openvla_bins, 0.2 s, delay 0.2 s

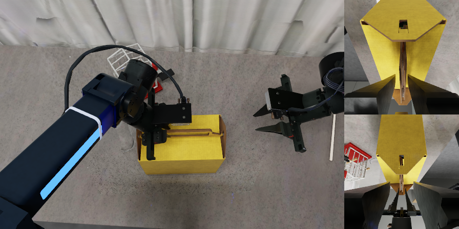R 203 17 623, -69 29 66, 2 92 -38, 33. L -15 44 669, 45 35 82, -1 -92 39, 21. Camera 873, -2 -39 -92

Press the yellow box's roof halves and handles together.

128 128 128 128 128 128 103 128 130 133 128 128 128 64
